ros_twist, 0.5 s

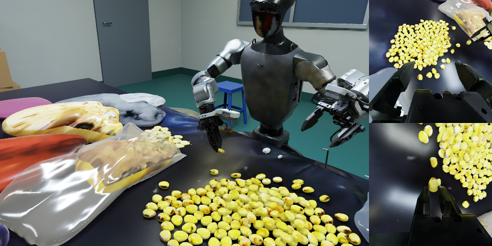R 314 50 67, 10 49 -87, 92 28 26, 15. L 217 286 163, 75 -29 -59, -33 -94 5, 82. Camera 847 510 438, -61 -69 -38, -75 66 0

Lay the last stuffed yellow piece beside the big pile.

right_twist: {linear: {x: 0.030, y: 0.049, z: -0.044}, angular: {x: 0.13, y: 0.23, z: -0.45}}
right_gripper: {position: 0.012}
left_twist: {linear: {x: 0.000, y: 0.000, z: 0.000}, angular: {x: 0.00, y: 0.00, z: 0.00}}
left_gripper: {position: 0.082}
